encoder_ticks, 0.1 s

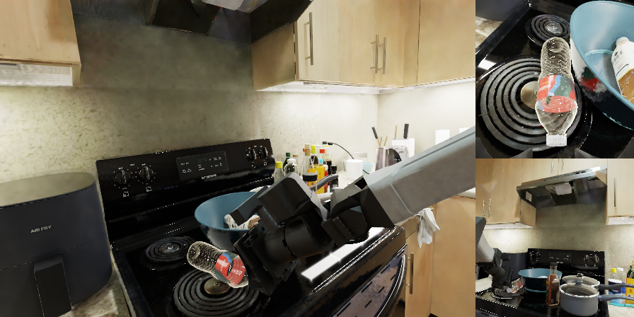R joints 33 99 68 -6 21 2, 419 204 61, 82 11 -56, 26 -95 19, 51. Camera 87 470 368, 81 -56 -15, -58 -81 -7
2426,3172,2827,1974,2284,2070,51

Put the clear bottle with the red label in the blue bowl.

2409,3212,2848,1998,2263,2057,52
